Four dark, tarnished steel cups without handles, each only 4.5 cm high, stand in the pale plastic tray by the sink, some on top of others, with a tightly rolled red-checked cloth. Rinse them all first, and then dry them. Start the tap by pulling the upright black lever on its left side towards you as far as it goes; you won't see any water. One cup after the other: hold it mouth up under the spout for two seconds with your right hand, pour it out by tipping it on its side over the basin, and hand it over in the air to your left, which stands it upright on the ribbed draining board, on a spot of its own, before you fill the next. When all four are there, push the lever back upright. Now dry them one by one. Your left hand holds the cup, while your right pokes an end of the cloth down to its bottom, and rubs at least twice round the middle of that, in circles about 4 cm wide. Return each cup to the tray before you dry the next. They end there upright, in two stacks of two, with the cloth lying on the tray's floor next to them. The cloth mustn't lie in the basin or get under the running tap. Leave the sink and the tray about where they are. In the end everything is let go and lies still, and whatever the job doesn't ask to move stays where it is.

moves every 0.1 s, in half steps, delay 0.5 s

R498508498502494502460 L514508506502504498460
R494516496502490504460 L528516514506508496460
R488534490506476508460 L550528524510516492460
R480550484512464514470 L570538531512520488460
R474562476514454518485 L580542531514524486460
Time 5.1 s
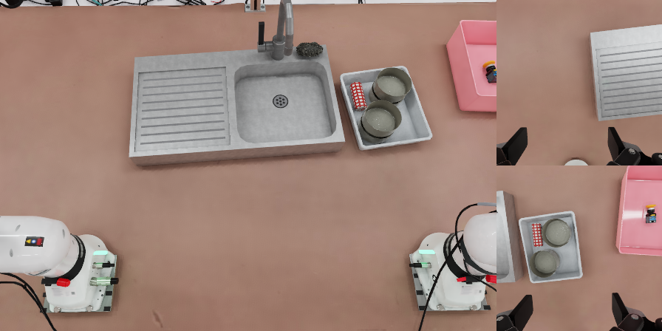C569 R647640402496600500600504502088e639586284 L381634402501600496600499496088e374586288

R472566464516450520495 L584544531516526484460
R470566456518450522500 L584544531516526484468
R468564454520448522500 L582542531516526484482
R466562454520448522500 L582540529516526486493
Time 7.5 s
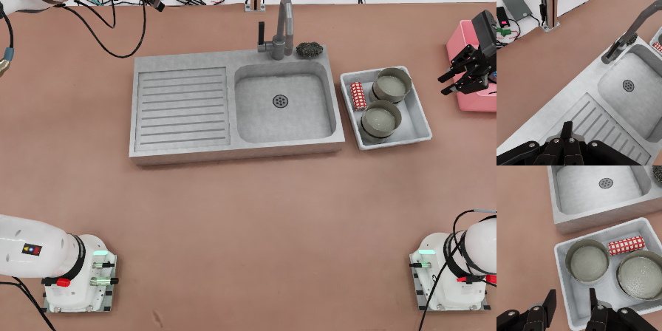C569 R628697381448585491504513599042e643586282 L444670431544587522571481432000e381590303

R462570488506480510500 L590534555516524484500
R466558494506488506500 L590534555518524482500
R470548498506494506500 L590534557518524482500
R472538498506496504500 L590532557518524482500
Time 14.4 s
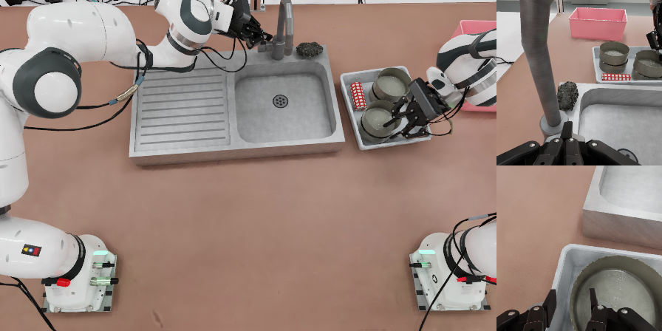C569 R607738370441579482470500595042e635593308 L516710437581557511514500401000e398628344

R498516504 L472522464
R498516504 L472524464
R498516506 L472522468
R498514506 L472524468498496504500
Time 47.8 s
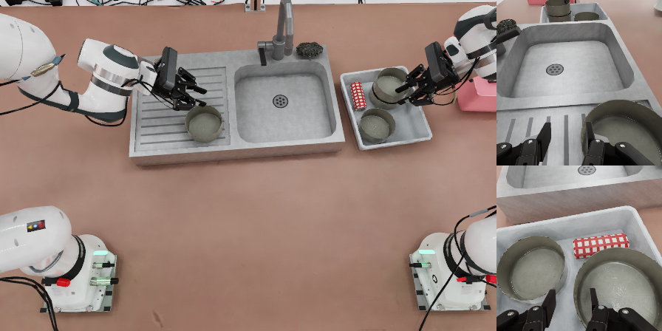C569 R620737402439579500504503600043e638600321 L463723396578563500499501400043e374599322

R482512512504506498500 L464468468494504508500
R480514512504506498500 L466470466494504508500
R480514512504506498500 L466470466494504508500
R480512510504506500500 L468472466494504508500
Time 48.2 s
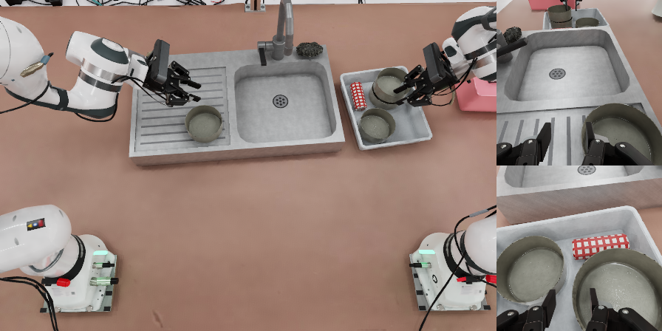C569 R619739402438579500504503600043e638601322 L460717396578563500499501400043e374596316

R484510510504504500500 L470478466494504508500
R486508510504504500500 L472482466494504510500
R486506512504506500500 L474486466494504510500
R486504512504506500500 L474486468494504508500
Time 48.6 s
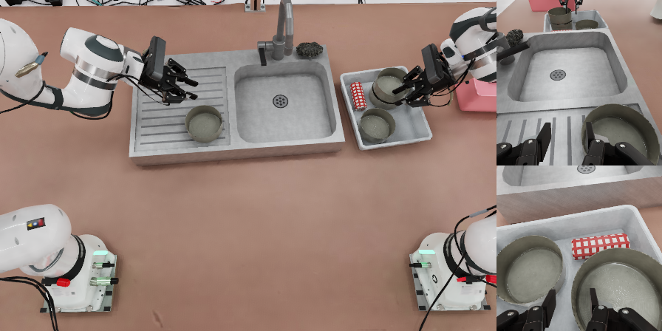C569 R618740402439579500504503600043e638601322 L458715396578562500499501400043e375594313

R486502512504506500500 L476486468494504508500
R486502510504506500500 L476486468494504508500
R486502510504506500500 L476486468494504508500
R486504510504506500500 L476486468494504508500
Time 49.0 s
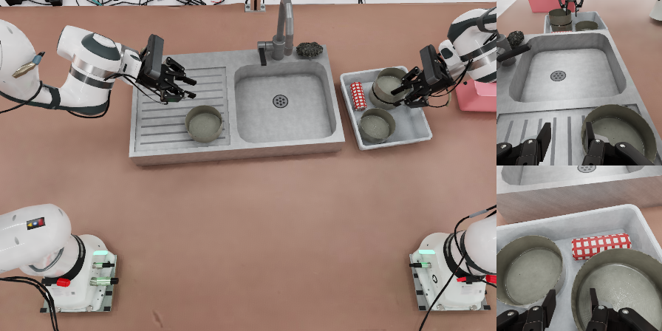C569 R618741402438579500504503600043e637602323 L458713396578563500499501400043e375594312

R486504510504506500500 L476486468494504508500
R486504510504506500500 L476486474496502508500
R486504510504506498500 L482486484500500506500
R486504508504506498500 L490486492
R488504506 L496490498
R490504502 L500490500
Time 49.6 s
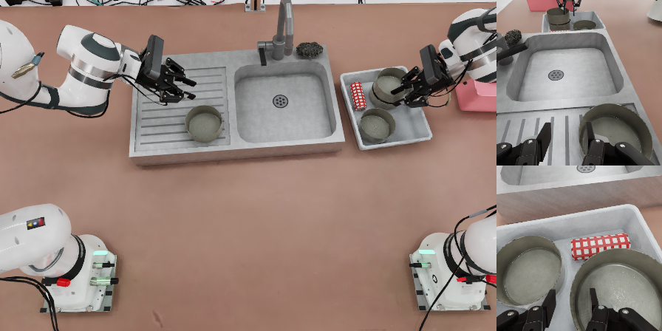C569 R618741402438579500504503600043e637602323 L457714394577563498498499400043e375593311

R492502502 L502492504
R494502502 L502490504
R494502502 L502490504
R494502502 L504490504
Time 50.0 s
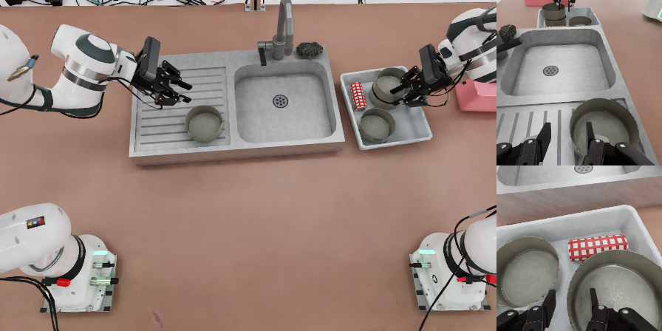C569 R617741403439579501505502600043e637602323 L454713391576565497498498400043e376592308

R492502502 L504490504
R492502500 L504490506
R494502496 L504490506
R496502494 L504490506
R500502494 L504490506
R502498496 L504490506
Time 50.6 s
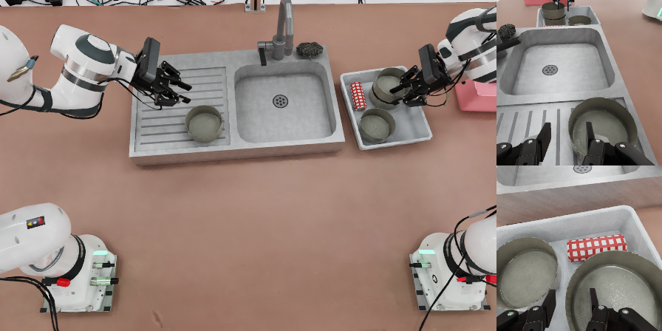C569 R617741404439579502506502600043e637602323 L454713391576565497498498400043e376592308

R502496498 L504490506
R502496498 L504492504
R502496498 L504494504
R502496498500500502460 L502496504
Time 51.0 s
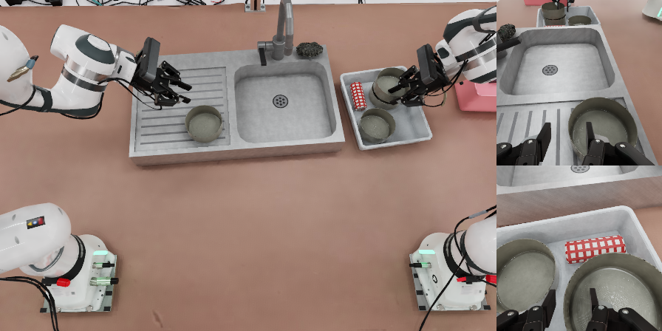C569 R616741404439579503506501600043e636602323 L454713391576565497498498400043e376592308

R502496500500500502460
R502496500500498502460
R502496500500498502475
R502496500500498502490
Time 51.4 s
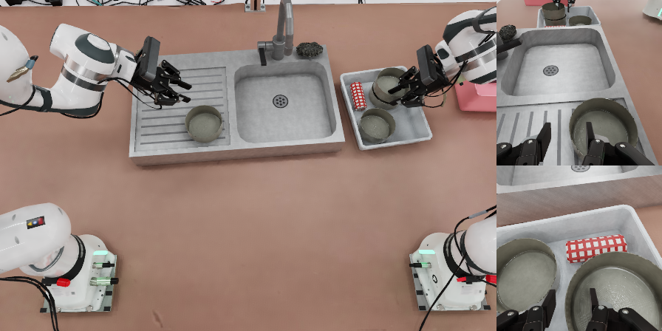C569 R616742403439579503507502600042e636602323 L454712391576566498498499400043e376592307

R502496500500498502491
R502496500500498502491
R502496500500498502491
R502496500
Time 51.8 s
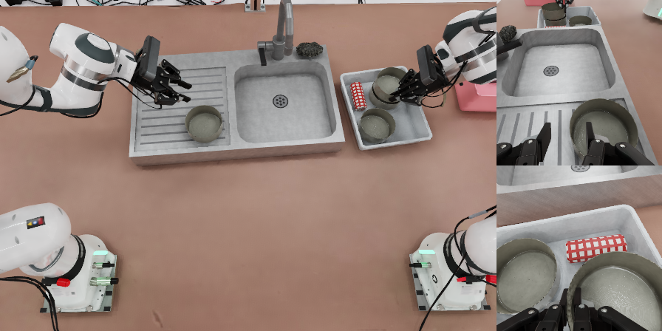C569 R616742403439579503507502600010e636602323 L454712391575566498498499400043e376591307

R502496500
R502496500
R504496500
R504480500
R502464498
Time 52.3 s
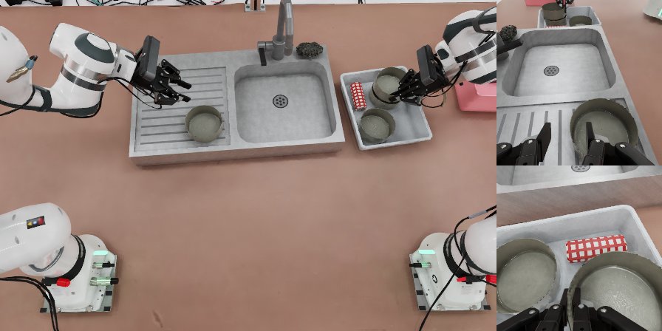C569 R616742403439579503506501600010e636602323 L454712391575566498498499400043e376591307

R502422496
R502382490
R484366486500504500491
R466366480500506500491
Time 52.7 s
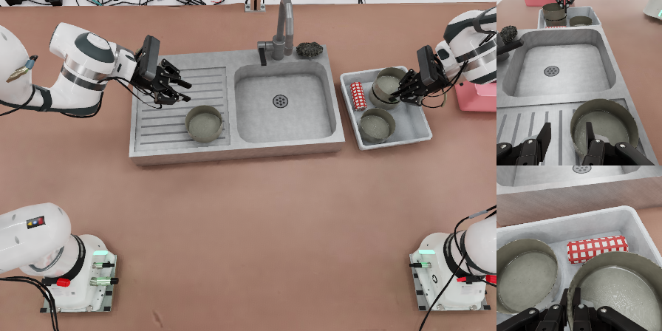C569 R616741403438579502506502600010e636601323 L454712392576565498498499400043e376591307

R440404473500508500491
R420444465498508500491
R406478465498510500491
R402494475498512500491
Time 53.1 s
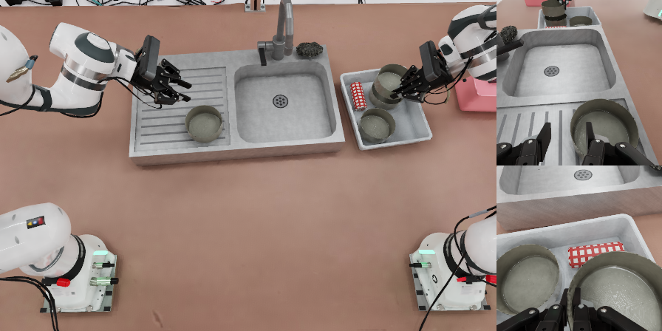C569 R615732404437578502505501600010e637599318 L454712392576565498498499400043e376591307

R402500481498514502491
R404496485500514502491
R406492487500514502491
R408490487500514502491
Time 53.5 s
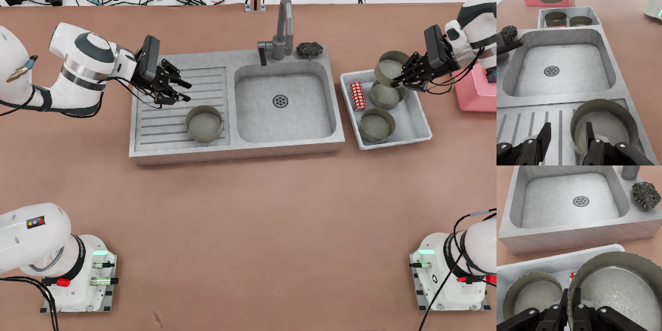C569 R606721403436576504507500600010e636594310 L454712392576565498498499400043e376591307

R408488487500514502491
R408490487500516502491
R408490487500516502491
R408492487500514502491
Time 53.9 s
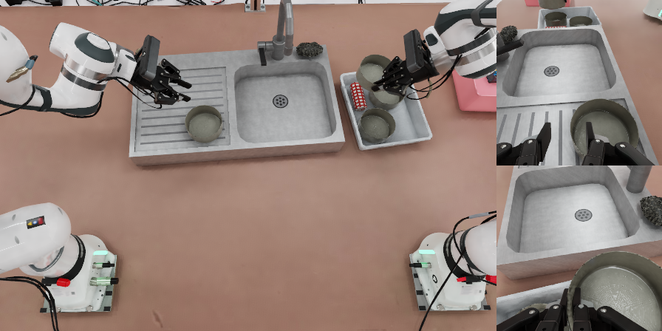C569 R591722401434575506511501599010e633593308 L454712392576565498498499400043e376591307

R408494487500514502491
R410496491500514502491
R410502493498514502491
R410506495498512502491
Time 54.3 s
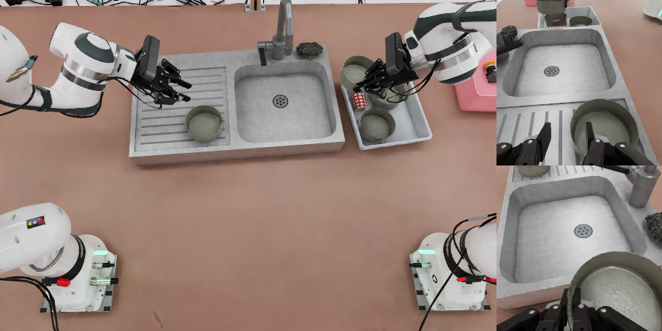C569 R575722400432573510516501599010e629593308 L454712392576565498498499400043e376591307

R408512499498512502491
R404514507498512500491
R402518513498510500491
R400522515500508500491
